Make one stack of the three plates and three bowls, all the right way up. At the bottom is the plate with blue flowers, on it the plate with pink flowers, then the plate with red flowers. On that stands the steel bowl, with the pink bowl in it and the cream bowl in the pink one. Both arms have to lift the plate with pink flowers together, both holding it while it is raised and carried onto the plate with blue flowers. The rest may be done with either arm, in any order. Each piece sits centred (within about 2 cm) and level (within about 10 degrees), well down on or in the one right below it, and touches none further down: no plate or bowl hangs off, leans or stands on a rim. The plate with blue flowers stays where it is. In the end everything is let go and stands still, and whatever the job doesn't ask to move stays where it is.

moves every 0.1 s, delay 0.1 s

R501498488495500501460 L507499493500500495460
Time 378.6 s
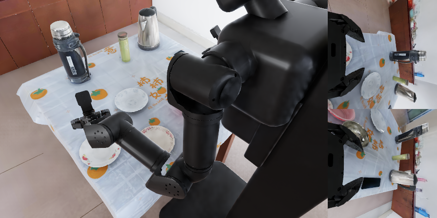C548 R544698521433563540553504585093e622652419 L419694413465559573590500544093e515654326

R502496476490501502460 L515498486500499490460
R502494467488502502460 L518495480500498487460
R501493464486501503460e514497497 L520495479501499485460e491494479
R500494470489501503461e517496501 L514495482500499489463e489493478
R507495474490501500472 L513497478498499489473
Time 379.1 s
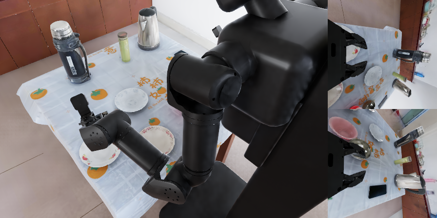C548 R545695505431567527555524580035e624652417 L428692405478565573587479545033e514653321

R505495467487501501483 L520496480500499486485
R502493472489501502493 L515496481500498489495
R501494470489501502500 L515496481500499489500
R502494466487501503500e504499495 L520496480501499486500e492494485
R501494470489501503500e504499496 L515496480500498488500
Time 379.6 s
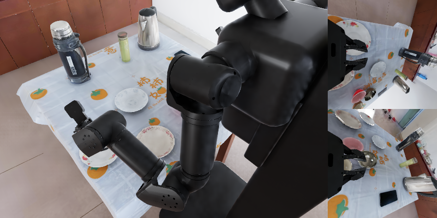C548 R545692489428569513554543572024e626651416 L438691396492567573578458546024e511650316

R506496473489502501500 L514498478499498488500
R504495467487502502500 L519496480500499486500
R501494471488501502500 L516497481500499488500
R507497472488502500500e536487512 L516497481500499488500
R510495470486502500500e535487511 L518497481500499487500
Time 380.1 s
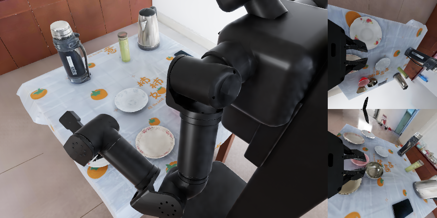C548 R545690476426567502553556563024e631650415 L448689389506566575568442545024e508647309

R510494467485502501500e529488505 L513500476497498488500e483473459
R510496477489502500500e523490503 L508499482498498492500e487479471
R509500484492502499500 L506500482498498493500e493484480
R506501485493501500500 L507500486499499493500
R502499485494500501500e510495498 L507501488499499493500
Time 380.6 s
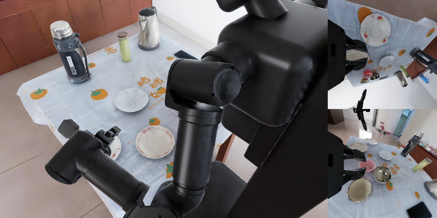C548 R547687465424565492553568551024e640646416 L453688382515565574557433547024e503639297

R502500488495500500500e516492500 L506500491500499495500
R504503490496500499500 L505501492499499496500
R503502491497500500500 L505500494500500496500e497490489
R502500492497501500500e518489502 L504500493500500497500e496489489
R501499492497501500500e523486504 L504502493499500497500
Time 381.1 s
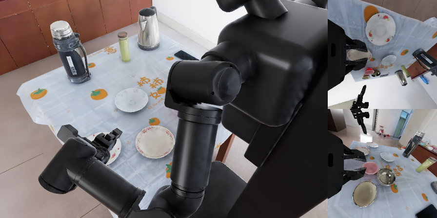C548 R547686461423563489553572546024e644643416 L456687379519564575552429547024e502636293

R505504489497499499500 L505502494499499496500
R503502492 L503500496
R501501497e511492505 Le496489489
Re511492506 Le495488489
R503502496 L501504496
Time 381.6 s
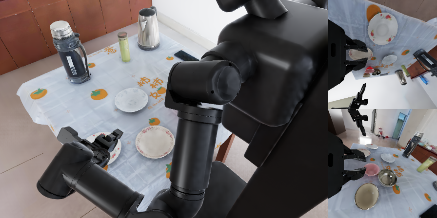C548 R548687459424563488553572544024e649640417 L457687378520564575550428548024e501634291

R501500497 L501503498
hold
hold
hold
hold
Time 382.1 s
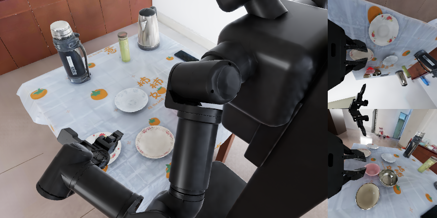C548 R548687458424563487553572545024e650640417 L457687378520564574550428548024e501632290

hold
hold
R491507490 L506506498
R482513480499499501500 L512512495
R484508480e505497497 L512510496e504487485
R484508481498499502500e507495499 L511510496501499499500e506485484
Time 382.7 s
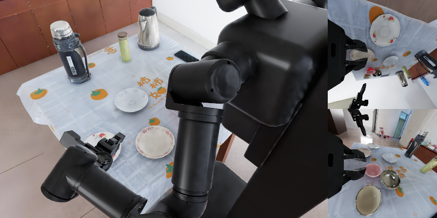C548 R543690453423562487552573544024e649640414 L460690377519563575550428548024e505631287

R485514476499498502500 L512514492501497498500
R479516470498497503500 L518517491501496496500
R485509480498498502500 L511510496501497498500
R485508481498499503500 L511510496501497498500e511493492
R481511480499499504500e497502496 L513512496502495498500e516493491
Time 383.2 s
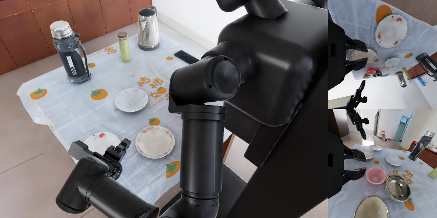C548 R535696443421559484547576545023e648641412 L465696375516560578544425549024e511628283

R477515471498498504500e496503496 L519518491502495496500
R487511480498498502500 L513512494501497497500
R486510481498498502500 L511512495501496498500
R481513479499498503500 L512514495502494498500
R476515472498497504500 L519517494503494496500
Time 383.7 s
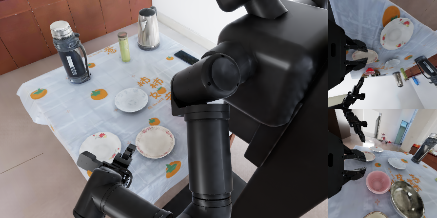C548 R528702433419556480543578545023e647642410 L470703372512557581537422550024e518627281

R484509482498498502500 L512511496502496497500
R484509484498499502500e495503505 L510512497501496498500
R480514481499499503500e493504505 L511515497502495498500
R481518475499497503500 L515518496502495496500
R486511483499498502500 L511513497501496497500
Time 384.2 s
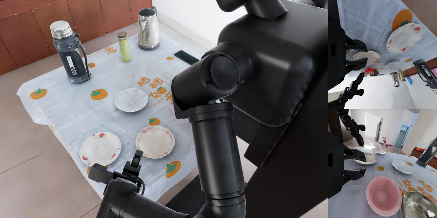C548 R518710422418551476538581544023e642644410 L477710370508554584529418550024e526628282

R486509489499499502500 L506510500
R486510491 L505510501
R488510491e493504508 L505510502501499500500
R490507492499499501500e496503510 L504508503
R494508494 L503507502
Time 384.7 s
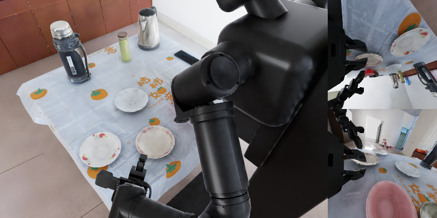C548 R513714417417550475536582544023e639646410 L479715370507553584528418550024e529630283

R494506497 L501505502501499499500
R493504497 L501504502
R493504497500500502500 L502504502
R493504496e498501509 L502503502
R495505496e499501511 L502504502
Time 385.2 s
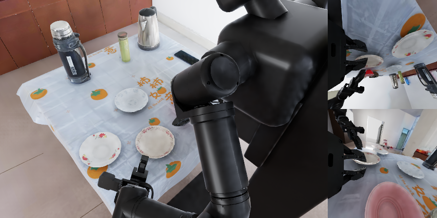C548 R511716416416548475534583543023e637647412 L480717371506553585526417550024e529630284

R498504498 L501502501
R499502501
hold
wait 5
R493504498 L499504508
R488507496 L500507514
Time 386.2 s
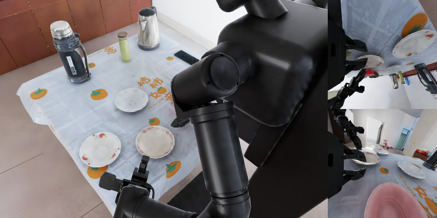C548 R509719415417549475535583544023e635648414 L480719373506553585527417549024e529632286

R485506495 L501508516
R487504496 L501507512
R489503497e493503509 L500506509
R491502498e495502511 L501505508
R494504498 L501504507
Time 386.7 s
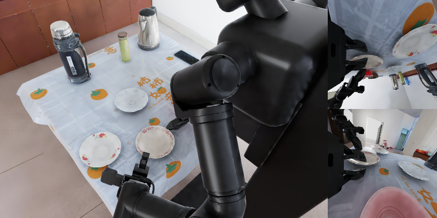C548 R504721413416548474534583544023e631649415 L480721378506552585527417549024e528635288

R494504499 L501504507
R493504498 L501504507
R493502498 L501504506e495500499
R496500498e498501507 L501503503e495498497
R498499499e500500507 L501502499
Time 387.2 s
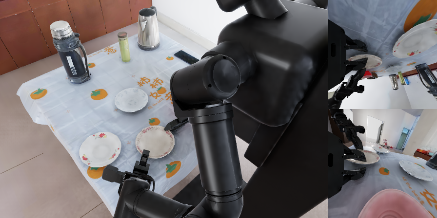C548 R502722412416548475534583543023e629650417 L480722381506552585527417549024e527636289

L502501498
hold
hold
hold
hold
R500500500499500500477 L500501500500500500477
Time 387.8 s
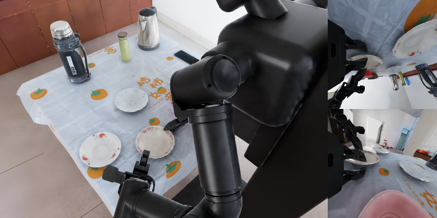C548 R502722412416548474534583544023e630650418 L480723380506552585526417549024e527635289

R500500500499500500477 L500500500500500500477
R500500500500500500484 L500500500500500500484
hold
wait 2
R500490500 L500490500
R500480500 L500480500
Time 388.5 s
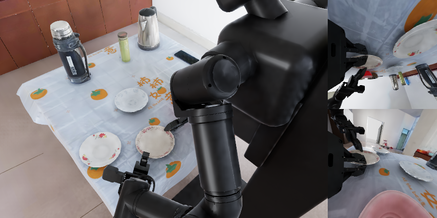C548 R502722412417549474535583544005e630650418 L481722380506553585526417550005e527635289

R497471507 L496472507
R494469513500502501496 L492470513501502500496
R495479510 L493479511
R497491504e502499505 L496491505
R501499501e501499505
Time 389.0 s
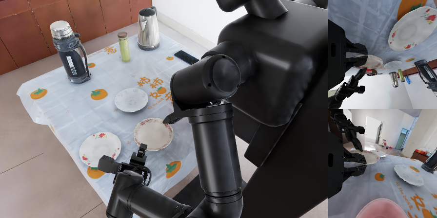C548 R501712415416549476536583543005e632649419 L479712384508553585527417549005e526634288

R500498501
R499498501
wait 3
R494497513 L493497513
R487495526 L486495526
R484494534500501500496 L481494534500501500496
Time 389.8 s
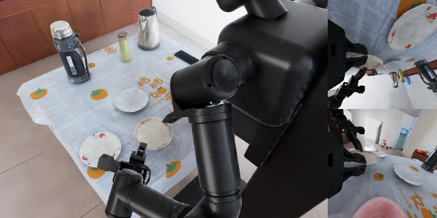C548 R499711420416548475535583543005e630649422 L477711388508553585527417549005e524636290

R484494533500502500496 L481494534500502501496
R484494532500503500496 L480494534
R489497520 L487497521
R489497520 L487497521501502500496
R488497524500502500496e489500517 L485497526
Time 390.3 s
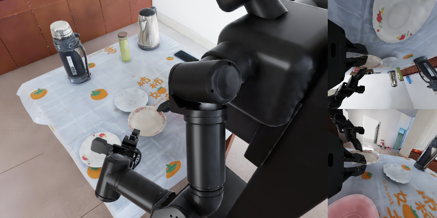C548 R493709432416549477537583541005e624651429 L470710401511553584528417548005e515643299

R484494533501503500496 L480493535500502501496
R490496521 L487496523
R490496521501501500496 L487496523500502500496
R488498525500502500496 L485497526500502500496
R484495532 L480494534501502501496
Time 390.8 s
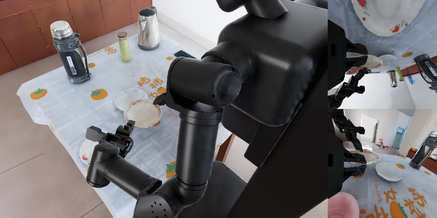C548 R486707445415548481538583541005e618650435 L463707415513553584530417547005e506647309

R489496521 L486495523
R489497521500502500496 L487496523500502500496
R488499525499503500496 L484498527
R485496531e483494520 L481495534500502501496
R489496521500502500496e490495517 L486496523
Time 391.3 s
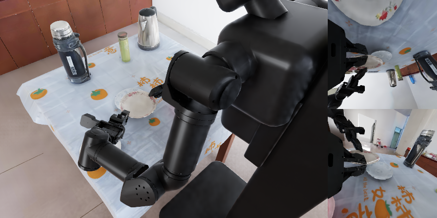C548 R480705458414548484539584539005e610649442 L455705429516552584532417546005e495648322

R489498521 L486498523500502501496
R488502525500502499496 L485502527
R484500532 L481499534500502500496
R488499521501502500496 L486499523
R490505519 L487504521500502501496
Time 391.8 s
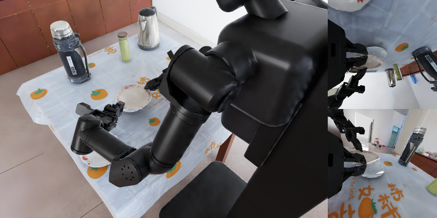C548 R474705470414548486540583538005e602646449 L449706441519552583533417545005e485645335

R490512518500502500496 L487512521
R490512519 L487511522
R491509516500502500496 L488508518500501500496
R494506510 L492505512
R496508504e494495507 L494507506
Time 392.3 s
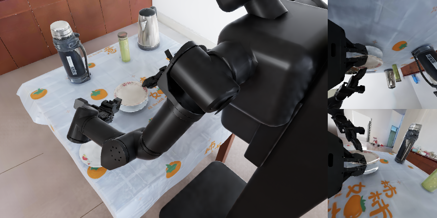C548 R471710477413548488541583537005e596644452 L445710449521552582534417544005e479642343

R498510501e496496506 L497510502
R501511499 L499511500
R500510499 L499509500
R499509499 L498508500
R499509499 L498508500
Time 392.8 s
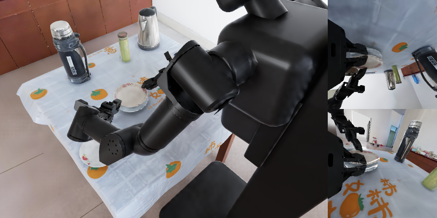C548 R471714477413548488541583537005e594643453 L444715449521552583534417544005e478641346

R500509500 L499508501
R500507499 L499506501
R500504499 L498503500
R499502499 L498501500
hold
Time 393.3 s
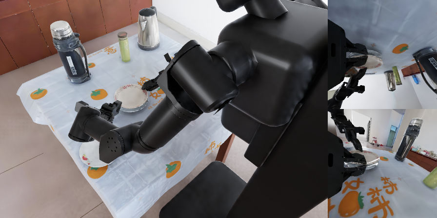C548 R471716478413548489541583537005e592642453 L444717449521552583534417544005e477640347

hold
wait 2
R500501499500500500514 L499500499500500501514
R501500500500500500508 L498500499500500501508
R504500503500500500505 L496500496500500500505
R508501507 L494501493
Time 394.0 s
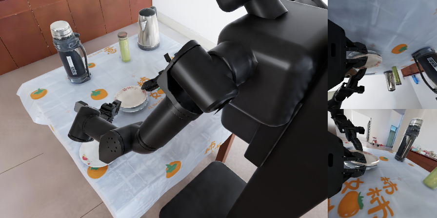C548 R471716478413548489541583537012e593642454 L443717448520552583534417544012e476640346

R513500512 L489500487
R516498516 L487498485
R516489516 L487490480
R515482513 L490483476
R517482510503499497500 L491483470500497499500
